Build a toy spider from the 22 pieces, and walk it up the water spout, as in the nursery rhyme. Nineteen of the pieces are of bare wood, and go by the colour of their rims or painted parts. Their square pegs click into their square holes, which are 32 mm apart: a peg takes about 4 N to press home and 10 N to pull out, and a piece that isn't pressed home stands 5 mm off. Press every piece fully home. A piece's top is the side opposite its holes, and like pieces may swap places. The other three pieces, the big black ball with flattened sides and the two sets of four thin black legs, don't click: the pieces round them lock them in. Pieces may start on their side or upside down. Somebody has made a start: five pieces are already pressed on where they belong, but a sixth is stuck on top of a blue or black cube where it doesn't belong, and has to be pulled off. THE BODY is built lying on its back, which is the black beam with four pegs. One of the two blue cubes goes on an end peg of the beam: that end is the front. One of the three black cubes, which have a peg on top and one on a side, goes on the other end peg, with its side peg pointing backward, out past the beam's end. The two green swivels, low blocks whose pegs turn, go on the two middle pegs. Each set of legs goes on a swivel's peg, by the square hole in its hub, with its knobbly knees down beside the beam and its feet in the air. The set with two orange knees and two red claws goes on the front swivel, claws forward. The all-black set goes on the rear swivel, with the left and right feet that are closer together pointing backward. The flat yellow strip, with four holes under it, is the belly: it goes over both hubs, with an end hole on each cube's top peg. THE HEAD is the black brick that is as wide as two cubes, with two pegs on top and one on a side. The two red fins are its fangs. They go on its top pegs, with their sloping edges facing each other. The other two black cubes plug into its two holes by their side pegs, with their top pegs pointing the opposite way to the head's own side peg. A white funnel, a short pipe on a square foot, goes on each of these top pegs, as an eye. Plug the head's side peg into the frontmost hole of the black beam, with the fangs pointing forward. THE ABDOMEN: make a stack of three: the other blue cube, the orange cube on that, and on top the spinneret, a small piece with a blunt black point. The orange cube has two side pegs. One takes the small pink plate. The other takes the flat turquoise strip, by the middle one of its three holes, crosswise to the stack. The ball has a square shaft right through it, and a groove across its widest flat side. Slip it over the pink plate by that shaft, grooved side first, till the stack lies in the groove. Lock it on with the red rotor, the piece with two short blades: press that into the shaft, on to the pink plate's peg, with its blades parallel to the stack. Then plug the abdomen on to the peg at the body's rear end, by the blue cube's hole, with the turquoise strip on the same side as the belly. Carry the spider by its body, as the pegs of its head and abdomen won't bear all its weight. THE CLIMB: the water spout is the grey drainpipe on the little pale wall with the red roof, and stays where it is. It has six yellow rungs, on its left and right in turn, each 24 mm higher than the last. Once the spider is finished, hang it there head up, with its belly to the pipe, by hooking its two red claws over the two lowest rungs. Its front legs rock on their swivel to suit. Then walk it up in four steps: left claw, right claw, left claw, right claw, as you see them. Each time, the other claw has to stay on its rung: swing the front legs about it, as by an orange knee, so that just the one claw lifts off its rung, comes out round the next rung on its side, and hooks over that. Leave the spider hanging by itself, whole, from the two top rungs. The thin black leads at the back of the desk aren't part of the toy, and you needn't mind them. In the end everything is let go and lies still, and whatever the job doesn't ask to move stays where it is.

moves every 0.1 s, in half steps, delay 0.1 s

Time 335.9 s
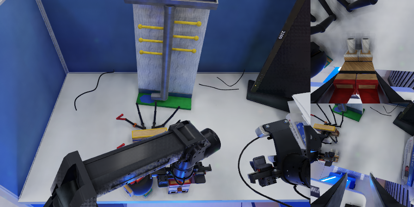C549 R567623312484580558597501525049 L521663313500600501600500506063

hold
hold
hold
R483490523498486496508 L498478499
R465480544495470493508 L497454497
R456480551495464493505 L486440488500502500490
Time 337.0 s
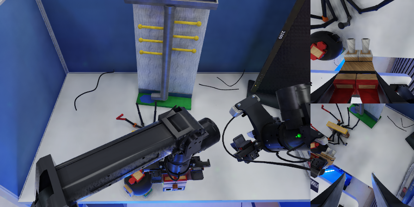C549 R556619326472584548585498552057 L515646309501600501600499503063

R469496526500478500500 L463460491
R468498525500478500500 L460466492
R460500531498474499500 L449464488
R453504536498472499500 L440452487
R465504522498480499500 L458466493
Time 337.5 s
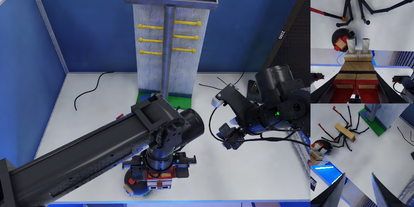C549 R547619334465585540574498567057 L504635307501600502600499502063

R458506524498476499500 L453484502500498503490
R447510534498470499500 L441494507500494503490
R446514532498470499500 L441490510
R445516530500470500500 L468492509
R440518530500468500500 L493500505
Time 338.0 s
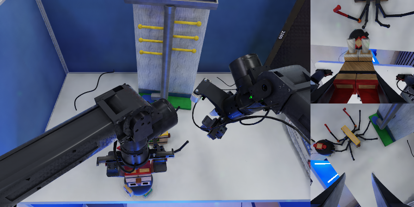C549 R537622342460586531559498581057 L491630307500600501600499506063

R440522530499470502500
R438524526499470502500
R437526525500470503500
R436530522500468503500
R436534519500468503500
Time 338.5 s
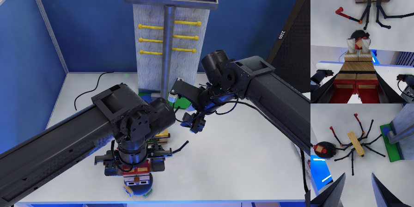C549 R523629349454586520539499592057 L491630308501600502600499505063

R435534518500468503500
R434536515500470503500
R458522506500480503500
R458524503500480503500
R448530505500476503500
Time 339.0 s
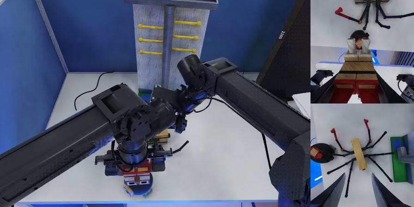C549 R510638354451586510519499598057 L491630308501600502600499505063

R435544502497470503500
R454530498497478503500
R460528494499480504500
R460528494499480504500
R456534493499480504500
